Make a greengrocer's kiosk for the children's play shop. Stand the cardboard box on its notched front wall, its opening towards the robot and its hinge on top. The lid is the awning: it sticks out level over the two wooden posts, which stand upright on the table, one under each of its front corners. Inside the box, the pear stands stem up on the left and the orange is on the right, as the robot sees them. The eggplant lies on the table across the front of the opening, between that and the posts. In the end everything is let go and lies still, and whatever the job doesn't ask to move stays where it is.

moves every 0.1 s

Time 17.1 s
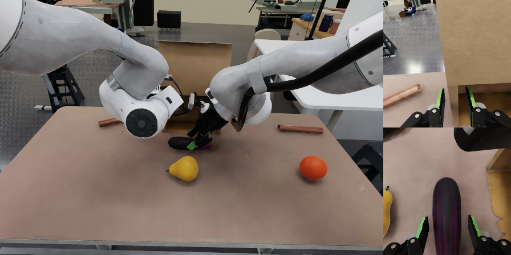C538 R504632395438579500500500600066e599521313 L478609420501543590600500499037e417512294

R520467493499500498522 L499483468498499499540
R521472489498500497522 L500486472497498497540
R520479489498500496519 L499490479496497497540
R523484486496499495511 L500495482495496496538
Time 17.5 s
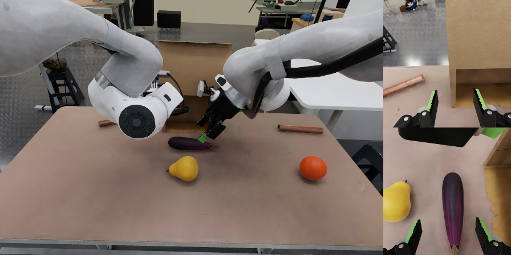C538 R512620392442581497500503600087e601514302 L478603409500546589600496502064e417509282

R526488481495499493500 L502499484493495494529
R529489479495499492500 L503500487492495493519
R529490478495500491500 L502500489492495493510
R529493477494500490500 L502501489492494493500
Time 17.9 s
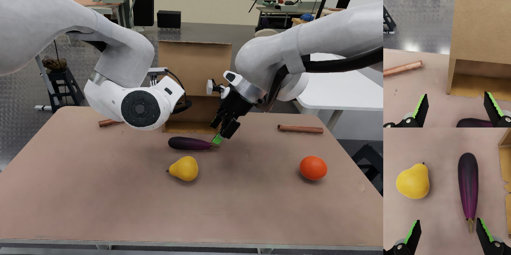C538 R523616383452587490500512599088e602510292 L480604404499556583598486511088e417508278

R530495479495500490500 L502503490492494493500
R520496486497500494500 L502501493495497496500
R521496487498501494500 L501501493495497496500
R527497484497502491500 L502502491493495493500
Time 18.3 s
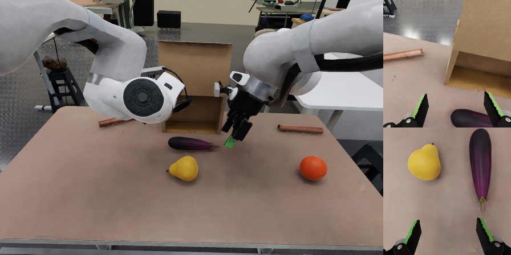C538 R533614377462591485502517599088e603508285 L481605401499563577596479519088e417508276

R534495481497503489500 L503502489491494492500
R521495487498502493500 L501501493494496495500
R521498489499503494500 L502501492495497496500
R528499489498504493500 L503502491493495494500
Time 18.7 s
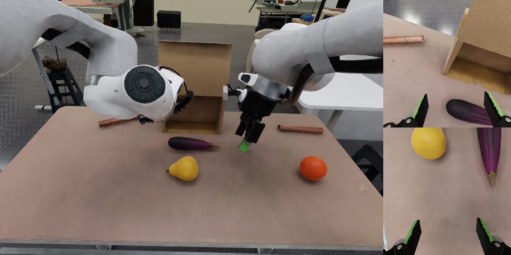C538 R544613371473595484509520598088e603507278 L482606398499571571592473528088e416508275

R536496485499505491500 L503502489492494492500
R522495489500504494500 L501500493494497495500
R522498491500504495500 L502501493495497495500
R529500492500507494500 L503501492493495493500
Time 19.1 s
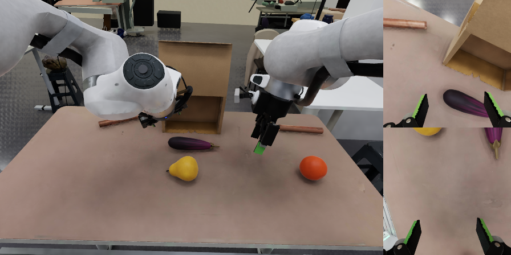C538 R555611367481597484518519596088e602506270 L484607395502577564587468537088e416507274

R538498490501508492500 L503502489492495493500
R523498491501504495500 L502501492494497495500
R522500493501506496500 L501501492494496495500
R530502497501509496500 L503502491492494493500
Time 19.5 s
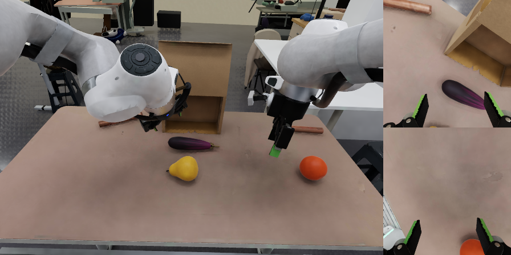C538 R567611365487598487530516594088e602506263 L485608391505583556581464546088e415507273

R537501495503509495500 L504502489491494492500
R533500495504511495500 L504501488491494491500
R533502497504513495500 L504502487490493490500
R525503499502509497500 L503502490492495493500
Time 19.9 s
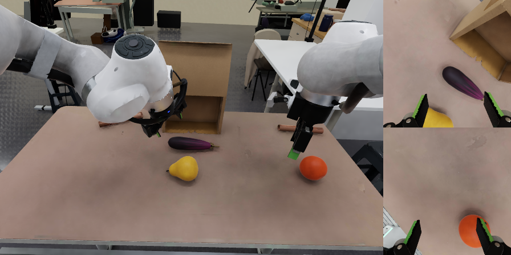C538 R582611363493599493546510588088e601507255 L487609386511589545571461559088e414507272

R523503500503510497500 L504502489491495492500
R525503501504515497500 L505502486489492489500
R529504500505517497500 L506502484487492487500
R524504500505516498500 L506502484487491488500
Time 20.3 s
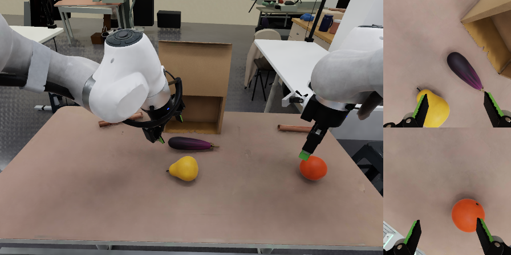C538 R592612364496600500565503576088e600508251 L489610381521593532557462573088e413507271

R518504501505516499500 L506502485487491488500
R517504501504516500500 L507502485488492488500
R514504502504516501500 L507501485488492487500
R512503502504517501500 L506502485488492487500
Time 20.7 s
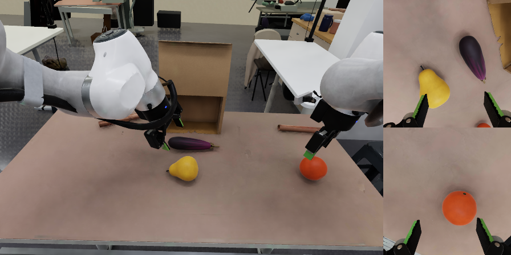C538 R599613365496600506582499557088e598509249 L492612375534592518540469586088e412507271

R511503501504517501500 L505502486488492487500
R511503500504516501500 L505502487487491487500
R511504501504516502500 L506501487487491488500
R511504501504517502500 L506501488488492488500
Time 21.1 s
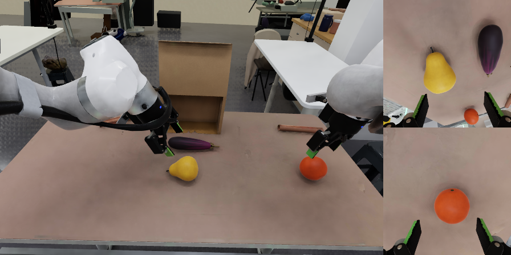C538 R604614366497599513594499534088e596510246 L495613369549587506522481596088e411507272

R506502501502509501500 L503500494494496493500
R504501500502506501500 L501501495495496493500
R504501501502508501500 L503500494492494492500
R506502500502508501500 L503501492492494491500
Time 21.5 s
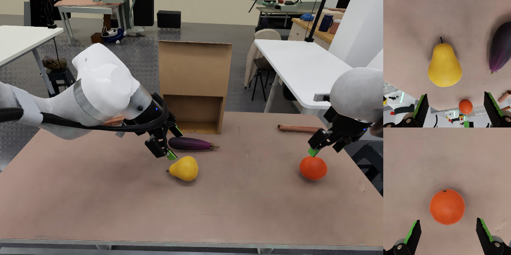C538 R606615367497599515597500522088e595510246 L496614366558582500513490599088e410507272

R503502499501505501500 L503500495493495493500
R502501500501504501500 L504500494493495493500
R502501500501503500500 L502501495494496494500
L501501497497497495500
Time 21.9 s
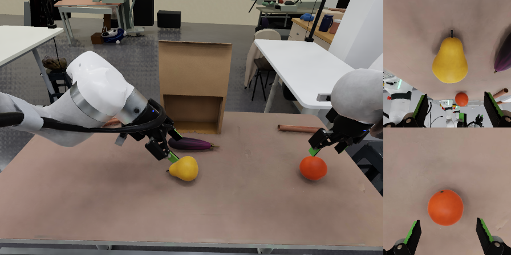C538 R607615367497599516598500518088e595510246 L497614364565576497506498600088e409507273

L502500497497497496500
L501500499498498498500
hold
hold
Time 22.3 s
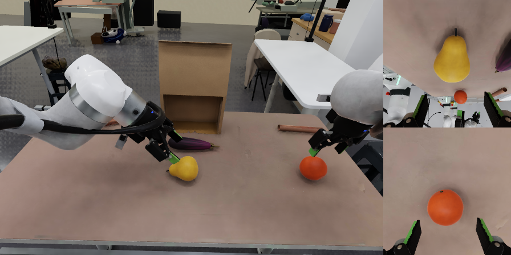C538 R607615367497599517598500517088e594510245 L497614363567574497504501600088e410507273

hold
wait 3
R500505499 L502504500500502500500
R499511498 L504509499500505501500
R497523499 L510521498500508502500
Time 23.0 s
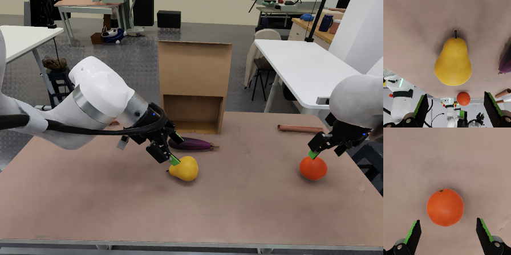C538 R607619366497599517598500517088e595510247 L499617363566575494509500600088e411507276

R495531500 L513529498501509502500
R496534502 L515533498500506501500
R497530504 L514531499500503500500
R498522505 L511523499
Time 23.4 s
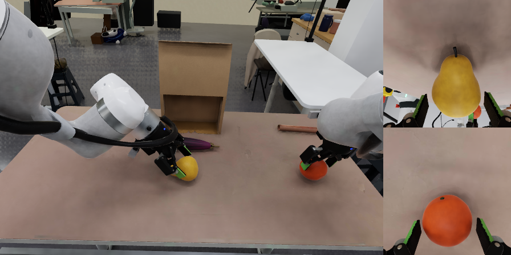C538 R606631366497599517598500517088e597508255 L504630361563576488518501598088e418510285

R498517504 L508518500
R499509502 L505509500
R499506501 L503506500
R500502501 L502501500
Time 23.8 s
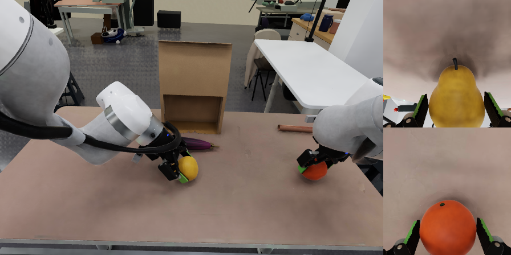C538 R606635367497599517598500517088e599507259 L506634361563576488518501598088e421511288

hold
R499500501500500500460 L501499500500499499460
R499500501500500500460 L501499500500499499460
R499500500500500500460 L500500500501500500460
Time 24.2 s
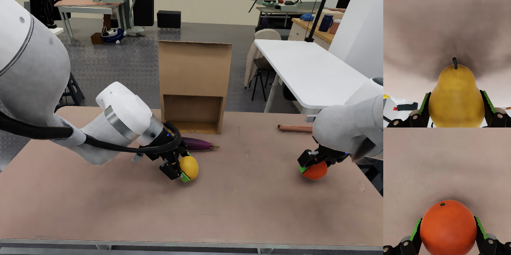C538 R606635367497598517598500517077e599507259 L506634362564576489517500599076e421511288

R500501499499500500460 L499500499500500500460
R500497499499500500460 L499496499500500500460
R500493499499500500460 L499492499500500500460
R500480500500500500460 L500479500500500500460
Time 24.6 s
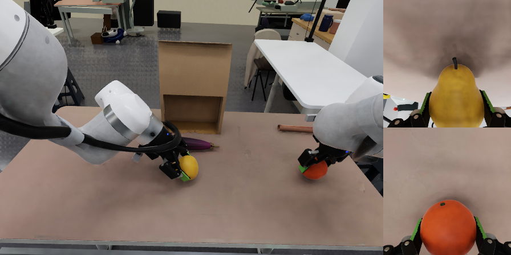C538 R606633367497599517598500517076e598507257 L506632361564576489517500598075e420510287

R500469500 L500470500
R500465499 L500466500
R500468499 L499468499
R500478500 L499478500
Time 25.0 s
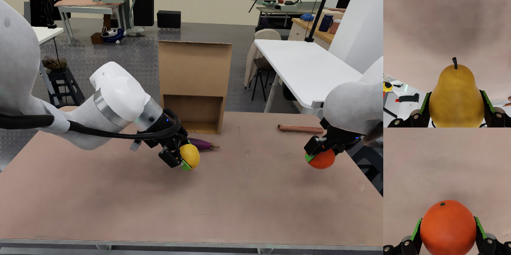C538 R606620367497599517598500517076e596509249 L506619361564576489517500599075e415508280

R500485500 L499485500
R500494499 L500495501
R500497500 L501497500
L501498500
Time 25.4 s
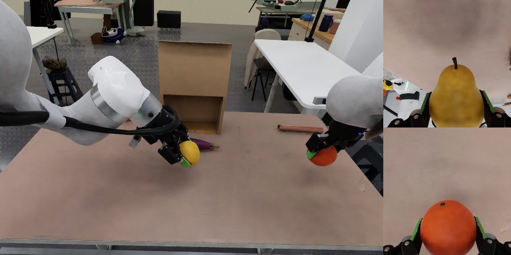C538 R605618367497599517598500517076e596510247 L506617361564576489517500599075e414508279

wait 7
R498500503 L499499502501501501490
R496500506500501500490 L499499504502503502490
R490501514500502500490 L499498508505506505490
R486502521500503500490 L499499511507509507490
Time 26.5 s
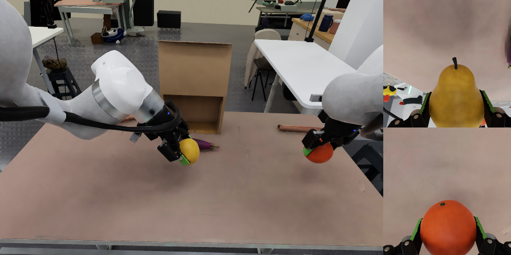C538 R602617371497599517599500515076e596509250 L505616363559580489524495597075e415508280

R482502528500504500490 L499499515510510509490
R481501530500505500490 L499500516511511510490
R487501519 L500500511507506506490
R488501518500502500490 L500500511507505506490
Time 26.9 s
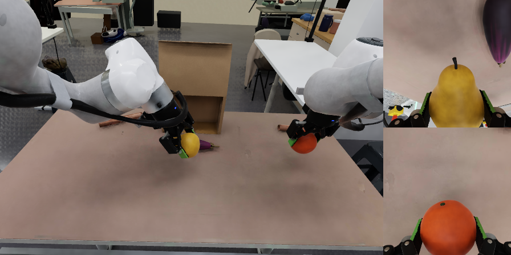C538 R596617380498599517600500510076e598507261 L505616369549587493538486592075e416508281

R485500523500504500490 L498500514511509509490
R479501529500505500490 L499498518514509511490
R483502527500505500490 L500498518513508511490
R487501521500504500490 L498501517514508511490
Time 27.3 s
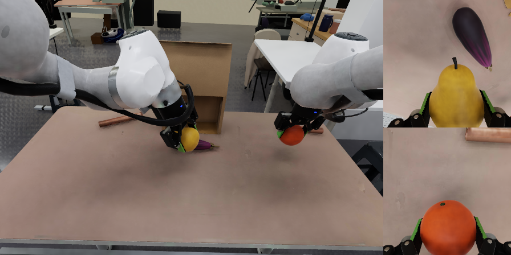C538 R589617390499598517600500503076e600507271 L504615375534594505553476582075e418509282

R486500519500504500490 L499499517514508512490
R489501517500505500490 L499499518514507512490
R491501515500505500490 L499500518514506512490
R491501513500504500490 L499500518514506511490
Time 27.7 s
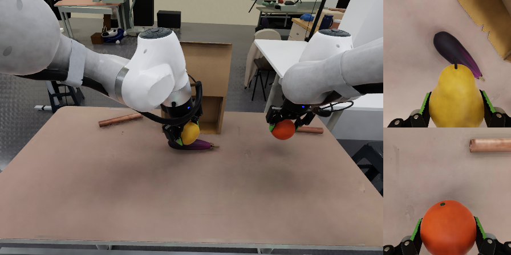C538 R584617397500598518600500496076e602507278 L503614383519596522566471569075e419509284

R491501512500504500490 L499500517514507511490
R492501511499505500490 L498500518514506512490
R493501510499505500490 L499501518514506512490
R493501510500504500490 L500502518515506512490
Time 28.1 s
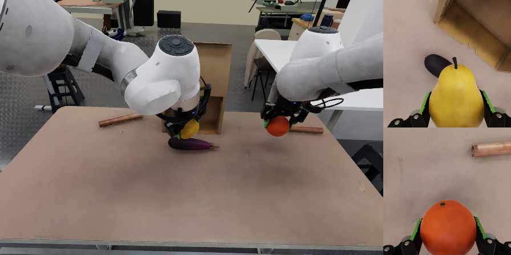C538 R581617401502599517599500489076e605508283 L502614390506591540578471556075e421510286

R493501510500504500490 L499502518515506512490
R493501509500504500490 L498502518514506513490
R494501509500504500490 L498503517514505512490
R495501506 L498504517514505512490
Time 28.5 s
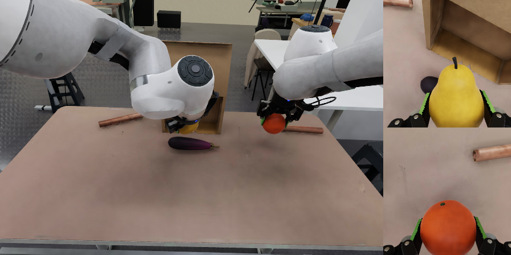C538 R579618404503598517599500483076e606509287 L500615397494581559587476542075e424512289

R496501503 L498506516514506513490
R498500502 L497506517514505513490
L498506516514505512490
L497507514513506513490
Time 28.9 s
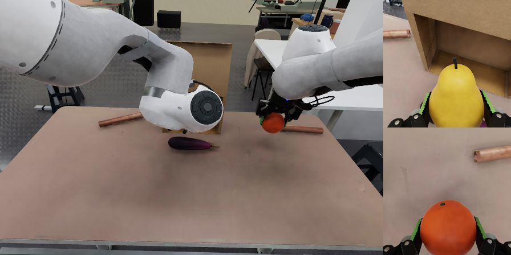C538 R579617405503598517599500483076e607509288 L499617403485565575594487531075e429514293

L497507515513505513490
L497509516513504511490
L497511516511505510490
L496513519507504507490
